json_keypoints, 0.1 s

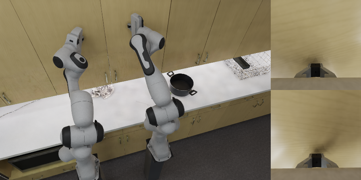R 479 -199 863, 89 46 -3, -2 -2 -100, 0. L 477 116 828, 85 -52 -13, -1 -26 97, 0. Camera -616 84 1541, 62 -18 -76, -28 -96 0
{"right": {"points": [372.2, -254.6, 866.8, 478.7, -198.8, 873.3, 478.3, -199.3, 853.3]}, "left": {"points": [375.6, 178.5, 843.5, 476.9, 113.8, 837.7, 477.2, 119.0, 818.4]}}

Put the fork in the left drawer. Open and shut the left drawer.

{"right": {"points": [327.9, -273.5, 826.0, 436.9, -222.6, 830.3, 433.8, -218.1, 811.1]}, "left": {"points": [343.5, 173.4, 822.3, 427.4, 85.9, 804.1, 421.9, 104.5, 758.0]}}
